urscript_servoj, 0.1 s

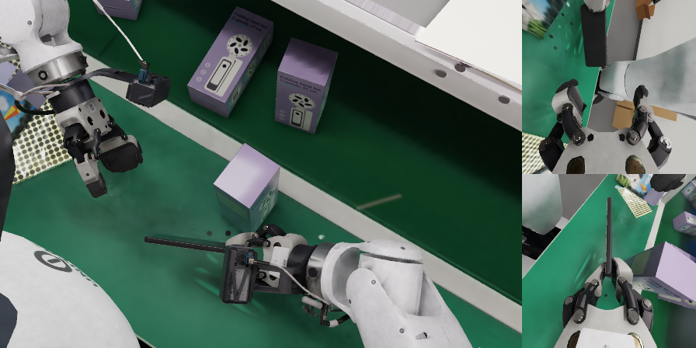R joints -28 -25 6 -111 -78 -48 -16, 267 -78 154, -19 82 -54, 87 40 29, 9. L joints 49 -36 -44 -106 -27 -20 -82, 251 106 230, -43 -74 -52, -58 -21 79, 90. Camera 162 -191 963, 27 17 -95, 53 -85 0
servoj([-0.4912, -0.4332, 0.1118, -1.9455, -1.3541, -0.8309, -0.2768]) # right
rq_move(236) # right
servoj([0.8588, -0.6308, -0.7742, -1.8541, -0.4642, -0.3412, -1.4397]) # left
rq_move(64) # left

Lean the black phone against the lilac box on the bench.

servoj([-0.5366, -0.4634, 0.0874, -1.8501, -1.1167, -0.8466, -0.1481]) # right
rq_move(255) # right
servoj([0.8699, -0.5391, -0.7906, -1.8432, -0.5249, -0.4078, -1.4719]) # left
